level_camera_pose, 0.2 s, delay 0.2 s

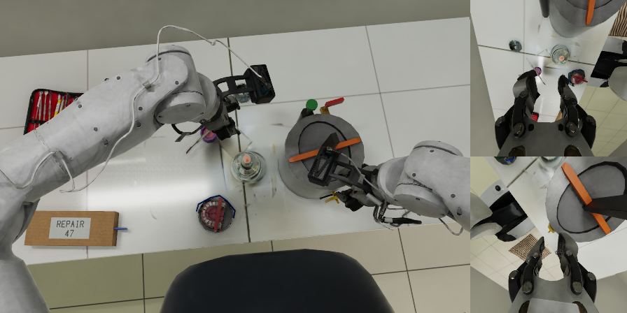R 230 795 139, -28 95 11, 44 3 90, 26. L -9 750 275, 34 93 11, 27 1 -96, 38. Camera 993, 0 97 26, 100 0 0
R557699285472595511544503590026 L498687319534593511527501404038

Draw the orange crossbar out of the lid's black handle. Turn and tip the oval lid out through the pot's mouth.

R563698293465593506525503597026 L512686315540591512527500404039
